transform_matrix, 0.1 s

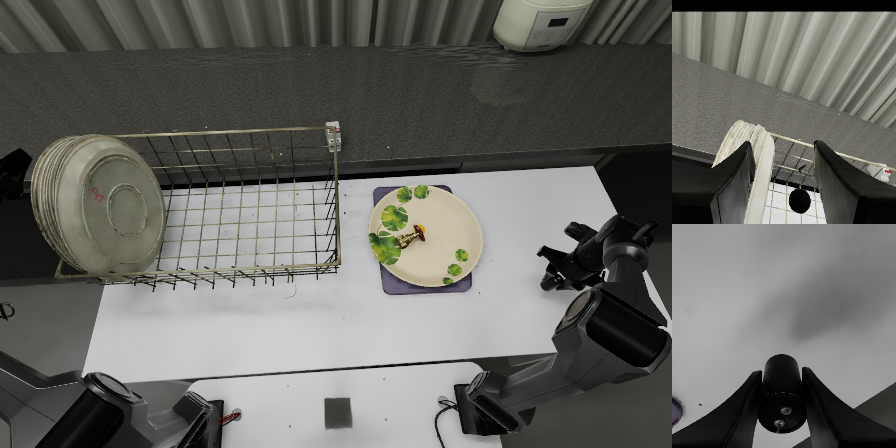R 238 -513 84, -2 2 -100, -68 -74 0, 28. L 352 471 454, 96 -5 -29, 4 -95 31, 46. Camera 4 5 865, 47 -3 -88, -6 -100 0
right matrix: 0.737 -0.676 -0.018 0.238 -0.676 -0.737 0.018 -0.513 -0.025 -0.001 -1.000 0.084; gripper: 0.028
left matrix: 0.288 0.039 0.957 0.352 0.310 -0.949 -0.054 0.471 0.906 0.312 -0.285 0.454; gripper: 0.046

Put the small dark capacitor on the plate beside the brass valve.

right matrix: 0.826 -0.563 -0.021 0.261 -0.563 -0.826 0.016 -0.478 -0.026 -0.001 -1.000 0.079; gripper: 0.000
left matrix: 0.288 0.039 0.957 0.352 0.311 -0.949 -0.055 0.471 0.906 0.313 -0.286 0.454; gripper: 0.047
